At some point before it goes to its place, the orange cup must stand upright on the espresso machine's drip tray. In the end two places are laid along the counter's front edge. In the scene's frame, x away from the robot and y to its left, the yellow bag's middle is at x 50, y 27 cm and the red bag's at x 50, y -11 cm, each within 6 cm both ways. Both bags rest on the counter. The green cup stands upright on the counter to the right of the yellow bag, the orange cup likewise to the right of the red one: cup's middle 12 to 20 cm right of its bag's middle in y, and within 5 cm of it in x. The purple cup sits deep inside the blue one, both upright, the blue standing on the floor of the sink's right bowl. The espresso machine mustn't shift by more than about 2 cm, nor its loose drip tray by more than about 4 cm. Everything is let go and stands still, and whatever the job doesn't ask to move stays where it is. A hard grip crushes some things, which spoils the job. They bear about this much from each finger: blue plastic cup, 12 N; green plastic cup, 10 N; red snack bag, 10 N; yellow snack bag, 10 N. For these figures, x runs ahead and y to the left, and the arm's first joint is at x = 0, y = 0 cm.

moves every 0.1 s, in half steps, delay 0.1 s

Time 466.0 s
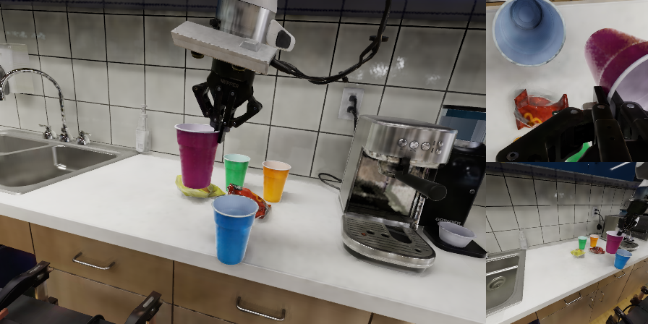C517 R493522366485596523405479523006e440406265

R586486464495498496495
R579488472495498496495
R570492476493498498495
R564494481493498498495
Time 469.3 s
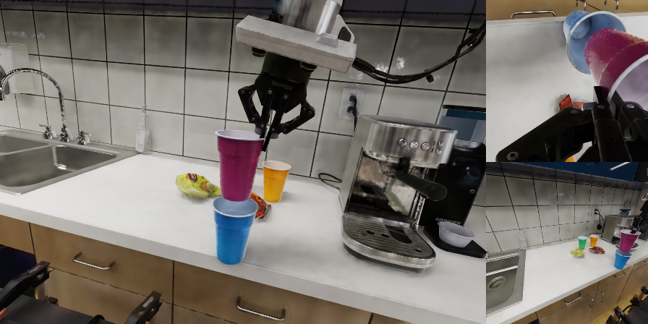C517 R512523356485597520404480522006e445405270

R507594500506502498495
R510592503
R509580505
R509570508
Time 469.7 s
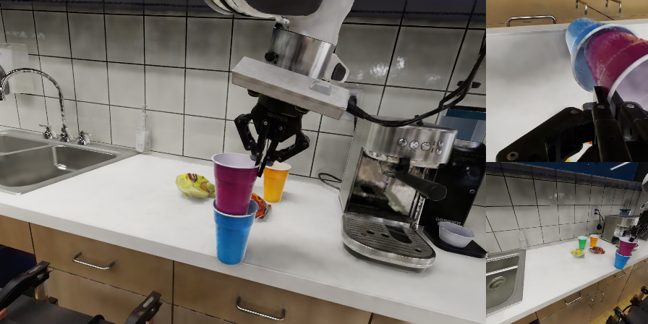C517 R512535355484596522405479522006e448406276

R509560508
R509550505
R509542505502504496495
R509536505502504496495
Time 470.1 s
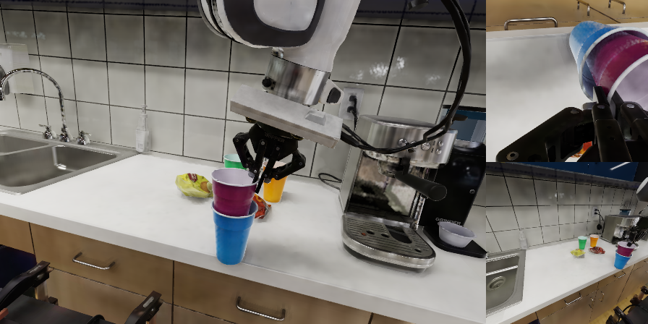C517 R512542355483596522405479521006e450407283

R511534504504504495495
R511532504504504495495
R510532503504502495495
R510530503
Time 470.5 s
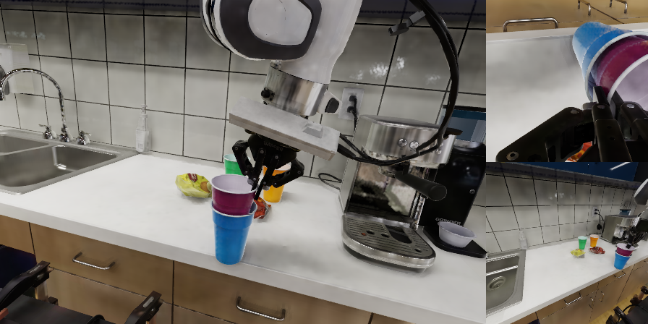C517 R512545356483596523405478522006e452407286

R510524503
R511518501501504494495
R511514501501504494495
R511512504501504494495
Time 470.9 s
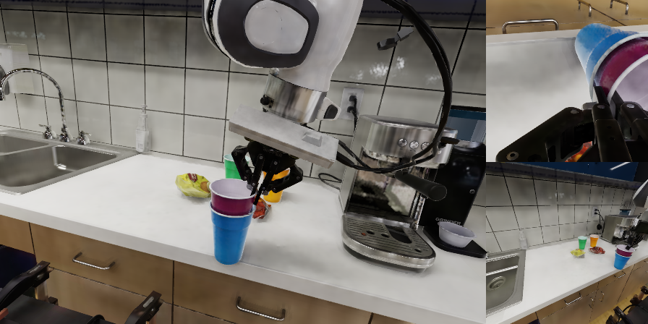C517 R512548355483596522405478521006e452408287

R511510504502504496495
R511510504502504496495
R508510501
R506508501
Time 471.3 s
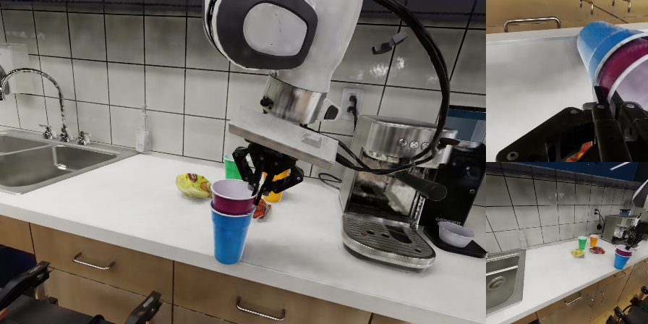C517 R513548356484596523405479522006e453408288

R503504500
hold
hold
hold
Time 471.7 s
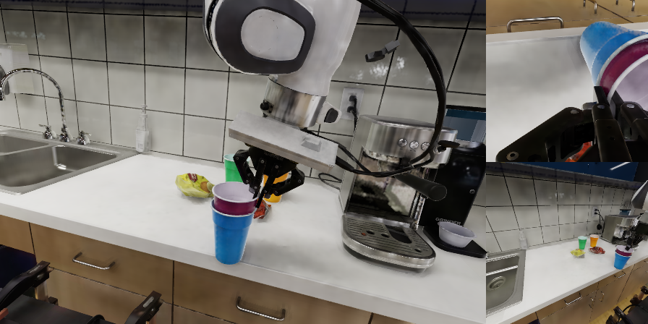C517 R513549356485596523405480523006e453408289

hold
R500498500500500500535
R500498500500500500535
R500500500500500500532
R500500500500500500524
